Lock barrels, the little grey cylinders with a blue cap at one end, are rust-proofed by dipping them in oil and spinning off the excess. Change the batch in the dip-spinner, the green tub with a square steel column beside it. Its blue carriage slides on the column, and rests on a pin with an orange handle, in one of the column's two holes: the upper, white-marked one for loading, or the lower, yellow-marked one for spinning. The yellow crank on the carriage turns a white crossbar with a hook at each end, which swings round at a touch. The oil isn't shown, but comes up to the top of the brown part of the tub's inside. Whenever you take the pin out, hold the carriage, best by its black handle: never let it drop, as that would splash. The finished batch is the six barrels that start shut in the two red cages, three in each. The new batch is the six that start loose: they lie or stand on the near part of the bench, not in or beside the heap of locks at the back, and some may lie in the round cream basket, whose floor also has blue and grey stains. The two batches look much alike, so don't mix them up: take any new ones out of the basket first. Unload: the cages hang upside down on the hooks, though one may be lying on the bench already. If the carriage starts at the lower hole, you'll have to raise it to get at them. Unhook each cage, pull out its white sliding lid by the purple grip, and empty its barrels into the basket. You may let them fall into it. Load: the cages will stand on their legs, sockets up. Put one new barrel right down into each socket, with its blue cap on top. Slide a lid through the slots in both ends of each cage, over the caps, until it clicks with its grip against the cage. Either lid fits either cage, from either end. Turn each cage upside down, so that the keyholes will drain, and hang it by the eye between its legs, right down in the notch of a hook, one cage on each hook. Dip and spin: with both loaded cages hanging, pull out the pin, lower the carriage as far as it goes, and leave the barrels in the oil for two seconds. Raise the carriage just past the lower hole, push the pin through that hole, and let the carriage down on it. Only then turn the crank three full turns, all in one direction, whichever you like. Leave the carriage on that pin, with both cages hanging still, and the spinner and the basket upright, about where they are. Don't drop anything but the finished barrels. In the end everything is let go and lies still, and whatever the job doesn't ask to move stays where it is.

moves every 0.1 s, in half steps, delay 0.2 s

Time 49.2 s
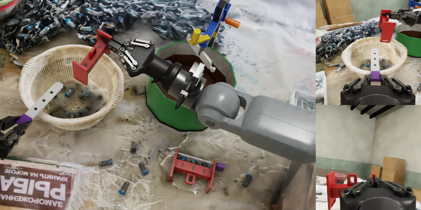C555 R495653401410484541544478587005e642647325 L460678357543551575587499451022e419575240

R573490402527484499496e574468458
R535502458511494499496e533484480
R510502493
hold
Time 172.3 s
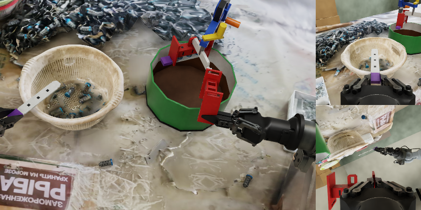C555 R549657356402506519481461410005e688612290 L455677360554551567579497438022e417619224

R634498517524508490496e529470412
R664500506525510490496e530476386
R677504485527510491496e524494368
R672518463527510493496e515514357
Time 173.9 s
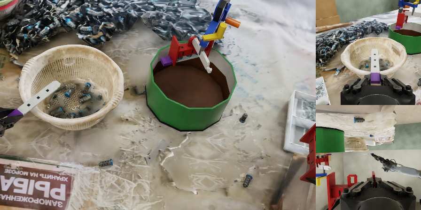C555 R606669331403500522478500403005e688627236 L455677360554551567579497438022e417619225

L646508489507516491490e488462530
L735514462503526482490e481444555
L708518448497522481490e486456552
L604512462497510489490e494482523
L525506486
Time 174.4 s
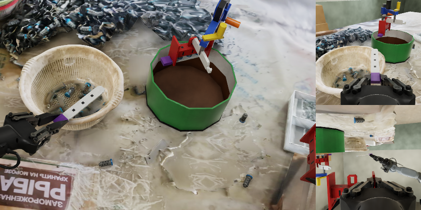C555 R606669331403500522478500403005e688627236 L484678358564544563572494431022e415613231

hold
hold
hold
hold
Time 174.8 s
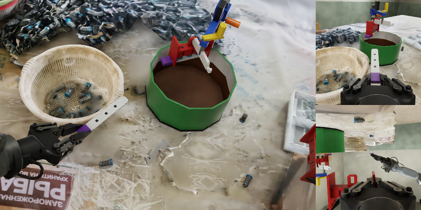C555 R606669331403500522478499403005e688627236 L492679355567542561570491429022e414610234

L506506500499500502490e498496508
L521524500498500506490e494486528
L543546495497502512490e491474554
L564564487496502513490e493470577
L579572476498504514490e495472594
L587576462497504512490e501478602
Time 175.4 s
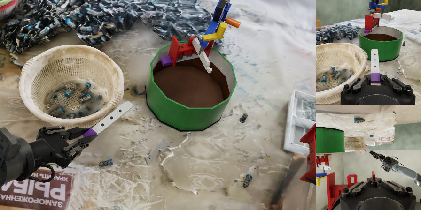C555 R606669331403500522478499403005e688627236 L497685355564547561571495430022e414607241

L588568452496504507490e507488602
L581558446495504505490e512498591
L565544452e513504572
L543526466e510504546
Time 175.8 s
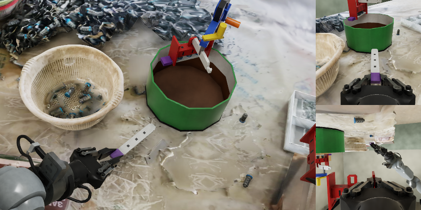C555 R606669331403500522478499403005e688627236 L513699349560552561571499430022e414603260

L519512483e505502520
L505504495
hold
hold
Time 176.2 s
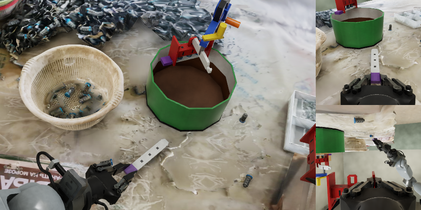C555 R606669331403500522478499403005e688627236 L520703344560553559571499429022e415604269

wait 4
L500512500
L500524500498500499490
L498530499
L496528501496498499490
L498524499
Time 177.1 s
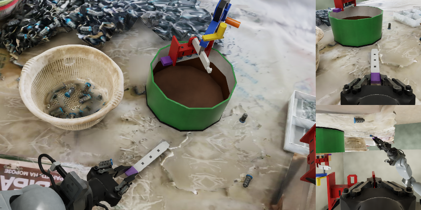C555 R606669331403500522478499403005e688627236 L521706344561553559570498429022e416605271

L498518501
L498514501
L498508501501500498514
L498504499501500498511
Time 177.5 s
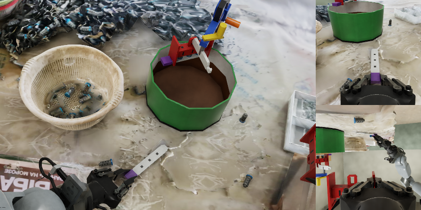C555 R606669331403500522478499403005e688627236 L520710344561554558571497429022e417606274

L498502499500500500509
hold
hold
hold
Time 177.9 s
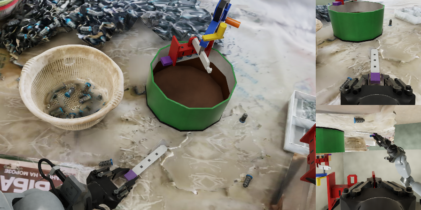C555 R606669331403500522478499403005e688627236 L520711344562553559571496429031e417606275

hold
L496488499
L495478496
L497470495
L498470493
L498468493
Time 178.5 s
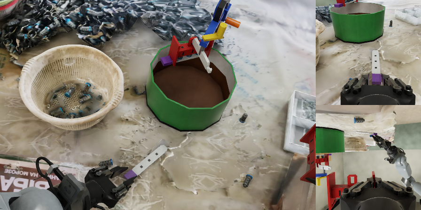C555 R606669331403500522478499403005e688627236 L519708344561553559571497429031e416605271

L497470495
L501482496
L502494499
hold
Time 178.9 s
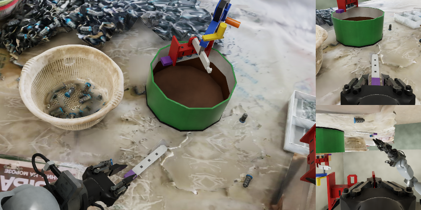C555 R606669331403500522478499403005e688627236 L518703343561553559571497429031e415604265

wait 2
L492500500e500498494
L470500504499494502500e496496476
L440498513501484502500e493496450
L418496512504476501500e491500427
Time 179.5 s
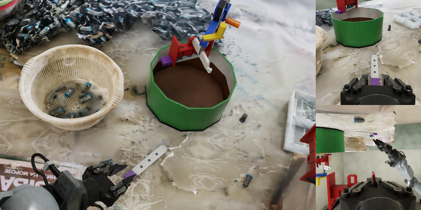C555 R606669331403500522478499403005e688627236 L517702342561553559571496430031e414604262

L408496510504472499500e495508407
L411494506504468495500e498524394
L426494504503468488500e506546388
L452494501505468481500e517566393
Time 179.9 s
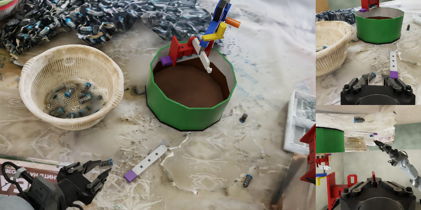C555 R606669331403500522478499403005e688627236 L501702345550552570582498443031e413605248

L490492506508470471500e527594402
L530488512508474465500e539616420
L571478522509482459500e549630443
L607464532512490456500e558638470
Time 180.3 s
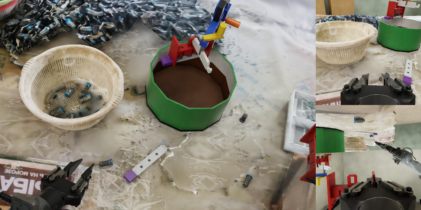C555 R606669331403500522478499403005e688627236 L494700346540542581591486462031e418620227

L635446538515498454500e563640499
L651430538516504457500e564630522
L655418533517508461500e563616540
L646412526516512465500e559598550
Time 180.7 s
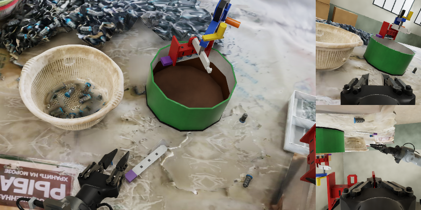C555 R606669331403500522478499403005e688627236 L517692352545522587585461465031e429647222

L626416516514514471500e550576551
L597432510512512480500e538552544
L557458503507508490500e524530527
L522484502e509512511
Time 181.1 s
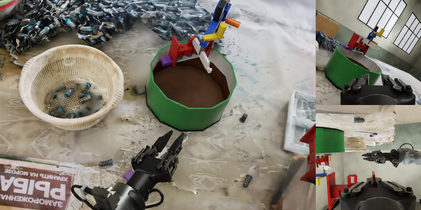C555 R606669331403500522478499403005e688627236 L544675356555501584572447454031e440665230

L506496500
hold
hold
hold
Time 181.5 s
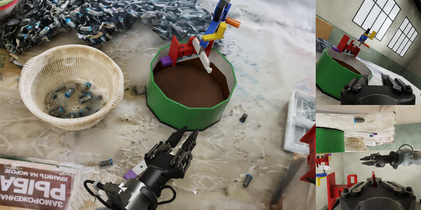C555 R606669331403500522478499403005e688627236 L549672356556498583569446451031e443669233

L507514510498498501500e510510509
L526554532492494508500e528532535
L559602556485494517500e552552573
L597630570484496529500e575562612
L626630577489498540500e591556644
L644610573497500549500e601538665
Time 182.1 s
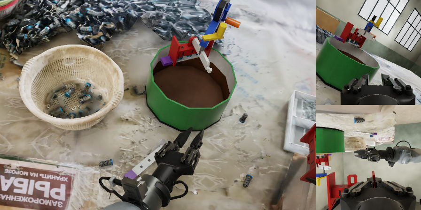C555 R606669331403500522478499403005e688627236 L557686364553509584575449458031e450675244

L639578568507504556500e600512669
L617544564517504557500e592490654
L582516556522502548500e574478622
L549504534517502530500e546480575
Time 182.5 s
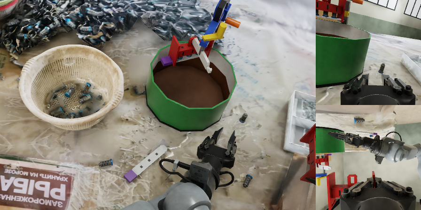C555 R606669331403500522478499403005e688627236 L584705378546526585589479459031e469682273

L516504517507500512500e516490531
L501504504
hold
hold
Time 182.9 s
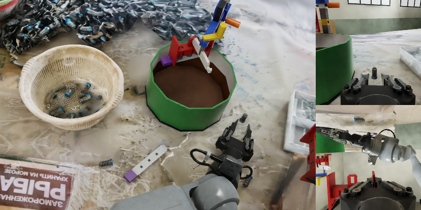C555 R606669331403500522478499403005e688627236 L593706384542526587590499457031e478679288

hold
L504506509
L509512521
L510514525
L506514524
L506512522
